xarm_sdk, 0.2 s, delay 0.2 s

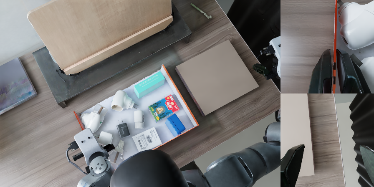R 199 -477 85, 53 -5 -85, -11 -99 -1, 75. L 251 107 23, 71 5 -70, 4 -100 -3, 7. Camera 90 13 975, 22 -11 -97, -46 -89 0
right.set_servo_cartesian([199.3, -477.0, 84.7, -179.3, -32.1, -6.8])
right.set_gripper_position(778)
left.set_servo_cartesian([251.4, 106.7, 23.1, -177.8, -45.1, 0.9])
left.set_gripper_position(74)

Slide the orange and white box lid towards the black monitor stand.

right.set_servo_cartesian([199.1, -477.0, 84.6, -179.3, -32.1, -6.8])
right.set_gripper_position(785)
left.set_servo_cartesian([247.0, 93.6, 21.0, -178.9, -44.2, 0.4])
left.set_gripper_position(68)
